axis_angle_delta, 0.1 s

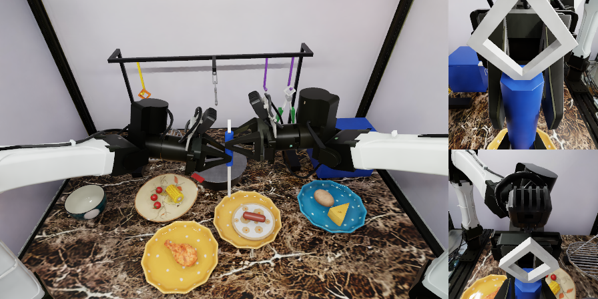R 260 -4 316, 0 100 -5, 100 0 1, 26. L 262 5 271, -1 -98 -21, -100 1 -1, 18. Camera -173 13 659, 76 -1 -65, -2 -100 -2

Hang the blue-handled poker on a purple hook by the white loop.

right position: 0.0 -0.1 -0.3; rotation: -0.70 0.69 -0.18 0.7; gripper: 1.3
left rotation: -0.70 -0.72 0.02 0.1; gripper: 1.1
